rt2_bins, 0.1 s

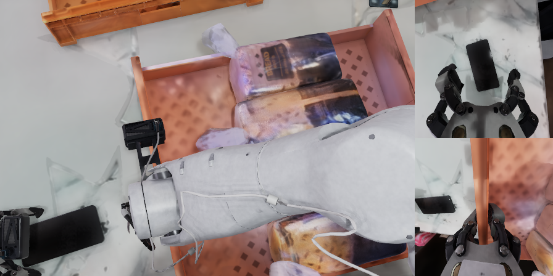R 370 87 112, 30 10 -95, 6 -99 -8, 18. L 304 333 86, -1 -68 -73, -99 10 -8, 103. Camera 230 25 970, 24 -4 -97, -17 -99 0

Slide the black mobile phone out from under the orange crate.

0 128 129 124 126 128 128 254 128 128 128 128 128 128 33
